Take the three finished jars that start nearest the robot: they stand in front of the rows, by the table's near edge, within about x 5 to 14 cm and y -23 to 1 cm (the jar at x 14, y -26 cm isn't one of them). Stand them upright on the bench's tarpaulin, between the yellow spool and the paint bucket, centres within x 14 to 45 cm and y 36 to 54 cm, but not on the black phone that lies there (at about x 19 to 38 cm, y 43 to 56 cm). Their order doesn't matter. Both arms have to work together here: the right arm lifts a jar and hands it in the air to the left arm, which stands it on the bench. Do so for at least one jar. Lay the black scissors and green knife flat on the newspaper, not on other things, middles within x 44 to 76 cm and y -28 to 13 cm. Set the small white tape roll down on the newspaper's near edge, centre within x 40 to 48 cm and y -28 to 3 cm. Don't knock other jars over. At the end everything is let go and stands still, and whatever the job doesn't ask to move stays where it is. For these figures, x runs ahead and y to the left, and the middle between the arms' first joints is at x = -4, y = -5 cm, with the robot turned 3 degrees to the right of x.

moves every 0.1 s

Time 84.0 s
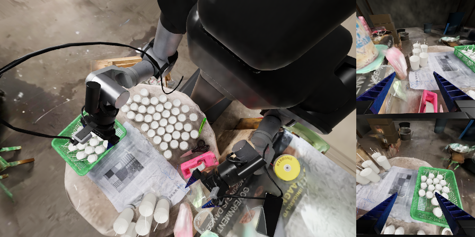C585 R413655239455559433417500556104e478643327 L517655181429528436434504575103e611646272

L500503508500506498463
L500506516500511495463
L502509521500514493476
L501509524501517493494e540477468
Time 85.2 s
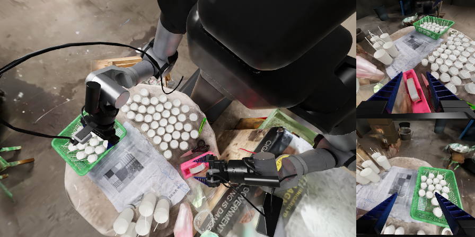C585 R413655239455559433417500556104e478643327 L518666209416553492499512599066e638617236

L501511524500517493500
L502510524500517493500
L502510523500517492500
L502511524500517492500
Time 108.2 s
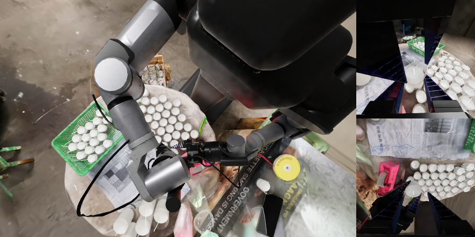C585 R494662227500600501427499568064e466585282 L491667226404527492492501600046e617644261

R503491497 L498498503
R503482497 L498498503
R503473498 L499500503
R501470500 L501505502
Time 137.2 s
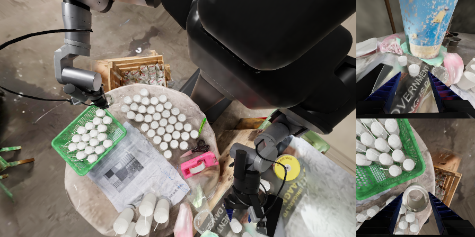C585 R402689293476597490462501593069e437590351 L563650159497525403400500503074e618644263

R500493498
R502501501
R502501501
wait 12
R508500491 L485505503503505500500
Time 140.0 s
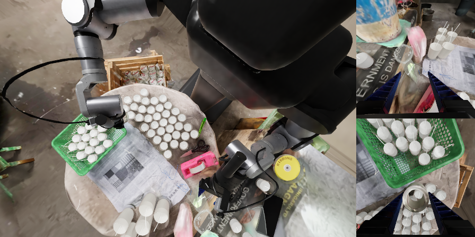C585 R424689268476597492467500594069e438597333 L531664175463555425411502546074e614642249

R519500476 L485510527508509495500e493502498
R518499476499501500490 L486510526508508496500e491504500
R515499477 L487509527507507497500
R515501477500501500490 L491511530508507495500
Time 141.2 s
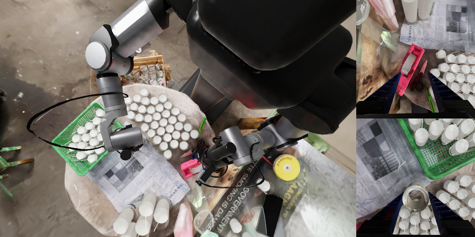C585 R441694241476597492470500595069e450606306 L526679211466585459422500562074e605646248

R501516482e517513483 L509509523509492496500
R499527486e520517485 L515510523511487495500
R501532493 L517510522511485495520
R499529496 L518509517509485494520e508444395
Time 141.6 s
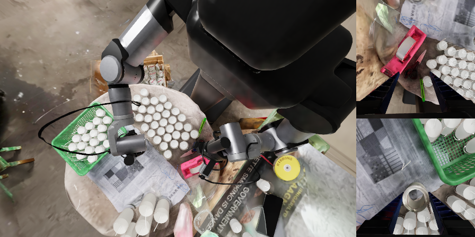C585 R441704235475597492470500595069e457612300 L530683222476592468413494549088e604643241

R498526498 L527511514508483491511e501447414
R499523500 L532515515509481490500e497462448
R498518501 L524521511507485492500e499481478
R499514501 L512525507504491496500
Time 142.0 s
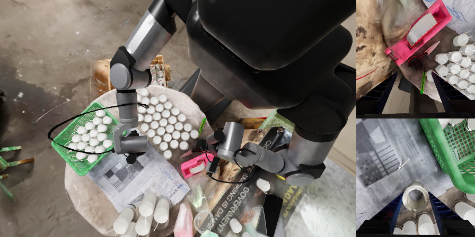C585 R441713235475597492470500595069e462615297 L540690227492597475404499528093e604630221

R499507500500501500515 L506516504502496498500
R500502500500501500515 L502506502
R500502500500500500512
hold
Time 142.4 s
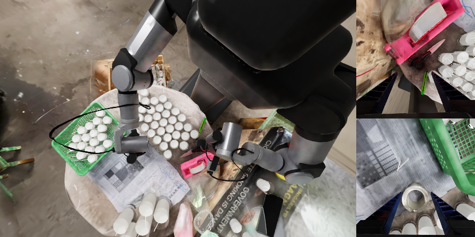C585 R441714235475597492470500596082e463616296 L541693228494597476403500526093e605631222

hold
hold
hold
R501485500
R501469501
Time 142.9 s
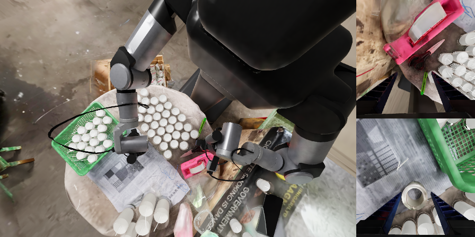C585 R441711236475597493471499596082e461614298 L541693228494597476403500526093e605630222

R500475499 Le497487485
R501475499 Le496483482
R500469504499499500500 L501499497
R498464502
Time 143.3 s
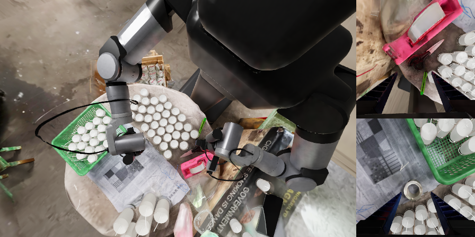C585 R440699237475596492470500595082e454610303 L541693228493597476403500526093e604627218

R497466506498498503500e484492517
R491467510498497505500e483493522 Le497486487
R492471513498496504500 Le495484485
R490471514497496505500 L500499497
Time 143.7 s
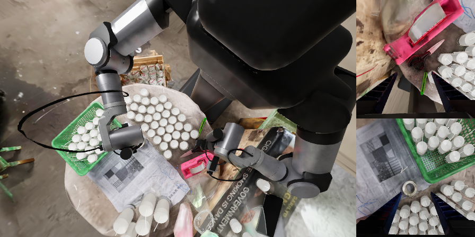C585 R437686242469594489466500594082e447606310 L541693228494597476403500526093e602623214

R490474514497496505500
R491478513498497505500
R493483510499497504500 Le496489491
R494486508499498503500 Le495486489
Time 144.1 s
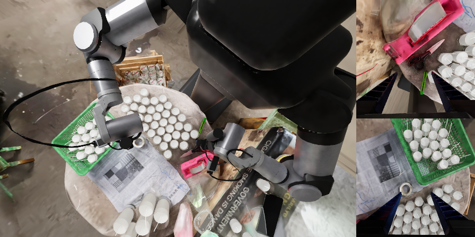C585 R433678246464592485462500592082e442602317 L541693228494597477403500525093e602621213

R495488507499499502500
R496490506499499502500
R497492505
R497493505499499501500 Le496490493
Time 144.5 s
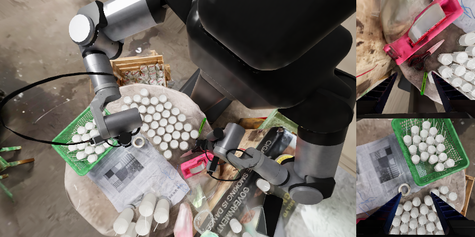C585 R432674249462591483460500592082e441600320 L541693228494597476403500526093e601619211

R497494504 Le495488492
R497494504500499501500
R498494504
R498495503499499501500
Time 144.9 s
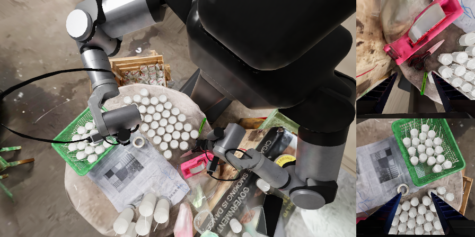C585 R430672250461590482459500591082e440599322 L541693228494597476403500526093e600616209

R499497501
Le498494496
Le498494496
hold
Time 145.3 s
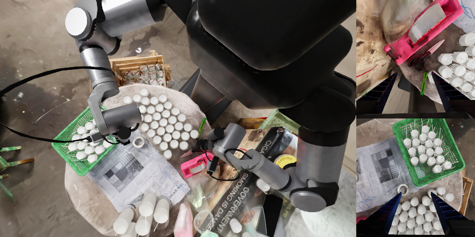C585 R430672250460590482459501591082e439598323 L541693228494597476403500526093e599616208

hold
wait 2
L500514501500499500500
L500528501
L502536503501499499500
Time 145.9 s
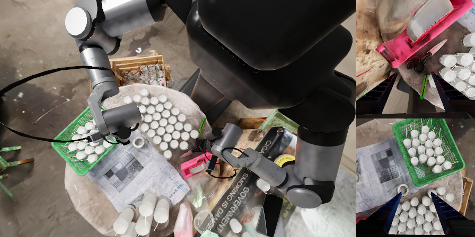C585 R430672250460590481459501591082e439598323 L540700228493597476403500525093e599618210

L502537502
L502523502
L502520502
L499526501
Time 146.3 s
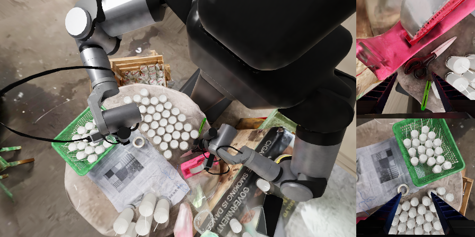C585 R430672250460590481459501591082e439598323 L540710228494597476403500524093e599622213

L502524502
L502515501
L500508501
L501506501
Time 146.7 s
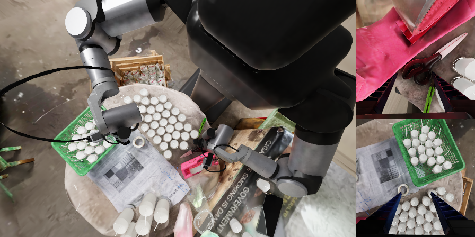C585 R430672250460590481459501591082e439598323 L541716228494597476403500524093e599624214

L500504501500500500460
L500502502500500500460
L500501502500500500460
L500501502500500500460
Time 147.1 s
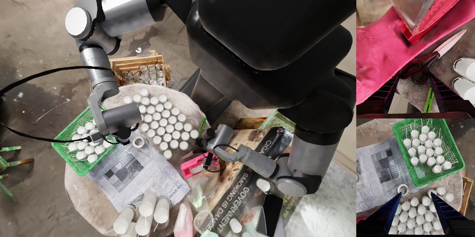C585 R430672250460590481459501591082e439598323 L541717228494597476403500524076e599625215

L500501502500500500460
L501501502500500500460
L500488506
L500475510
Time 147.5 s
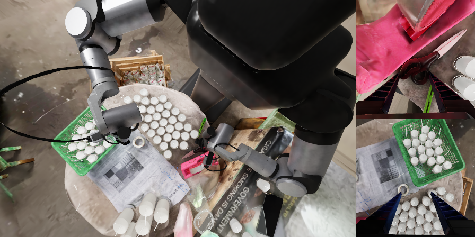C585 R430672250460590481459501591082e439598323 L542714230495597476403501524076e598624214

L496458509e502494495
L495448507e500490492
L495450504
L496455500
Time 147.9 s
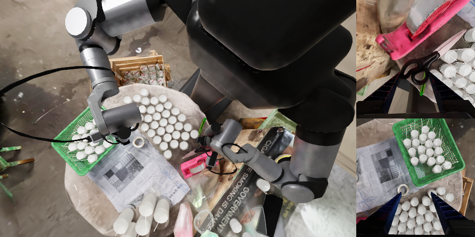C585 R430672250460590481459501591082e439598323 L541695232496597476403501524076e598621212

L497474499
L496491499
hold
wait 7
L486498495498505502490
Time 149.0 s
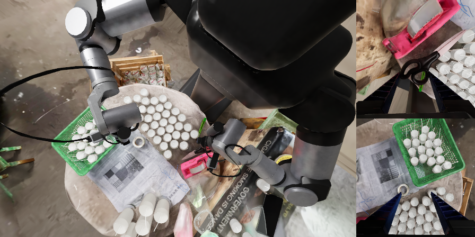C585 R430672250460590481459501591082e439598323 L540691231493597476403500525076e596619210

L472497489495509503490
L478499491495506503490
L479499491495506502490e483491493
L472499488494509502490e478489492
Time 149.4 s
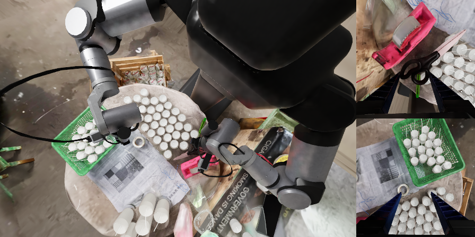C585 R430672250460590481459501591082e439598323 L529690228487594470407498536076e590617209

L465497485493510504490
L468499484494509503490
L469500483494509503490
L468499481494508503490
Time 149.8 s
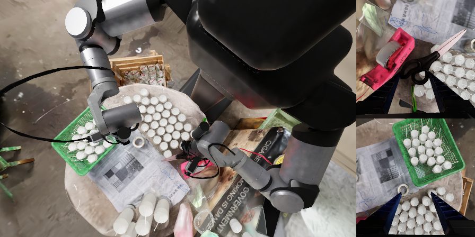C585 R430672250460590481459501591082e439598323 L515689221477591464413498549076e583615207

L480500488496505502490
L480500486497504502490
L476501482497506501490
L471499477496506502490
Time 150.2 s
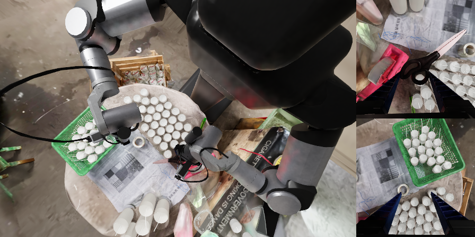C585 R430672250460590481459501591082e439598323 L505689215472588462418498557076e579613207

L480500485497503502490
L481500484497502501490
L476501479497504501490
L473501474497503502490
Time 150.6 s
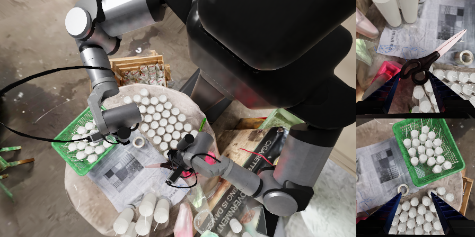C585 R430672250460590481459501591082e439598323 L496689207467586460421499562076e575612207

L483501482
L483501483499502500490
L477503478498503501490
L473502473497502502490e488503505
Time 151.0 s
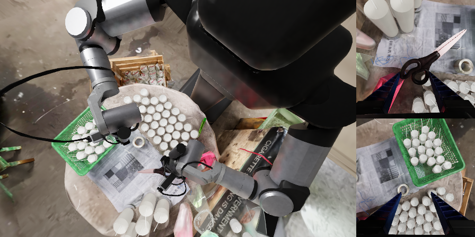C585 R430672250460590481459501591082e439598323 L487689199465584460424499565076e571611208

L484502482
L484506483499500501490
L478511480499502500490
L475512476499502500490
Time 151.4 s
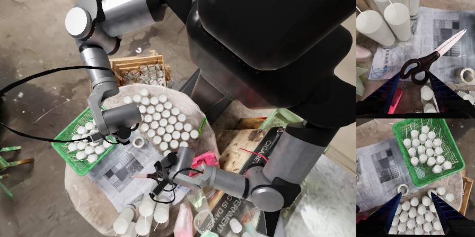C585 R430672250460590481459501591082e439598323 L478692192462583460426499567076e565613210

L485509483
L489516486
L484524487
L483528485
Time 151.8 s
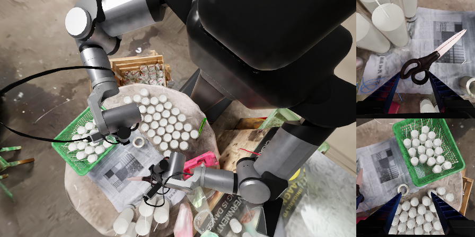C585 R430672250460590481459501591082e439598323 L471699187462583460427499568076e558615215

L491518488e485509515
L497521492e490512516
L498531495
L501529498
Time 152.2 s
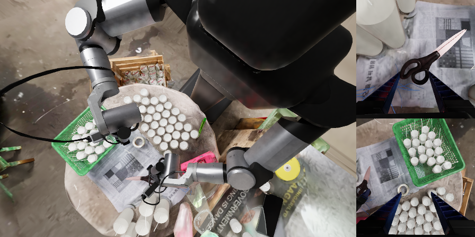C585 R430672250460590481459501591082e439598323 L468709184462583460426499568076e551619223

L503519496
L503515497
L502511499
L503507499
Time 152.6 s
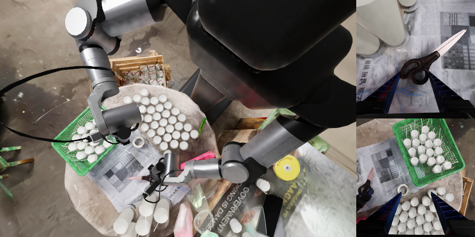C585 R430672250460590481459501591082e439598323 L468713184462583459426499567076e548621227

L502504500499500500521
L502503500499500500521
L502502501500500500517
L502501500
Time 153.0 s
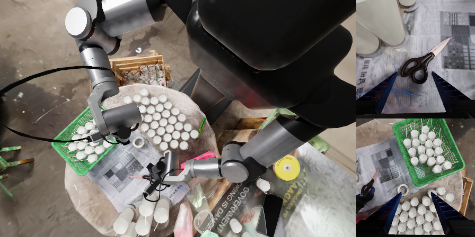C585 R430672250460590481459501591082e439598323 L468714184462583459426499567095e548621227

L502502499
L502502499
L502502499
L504484502
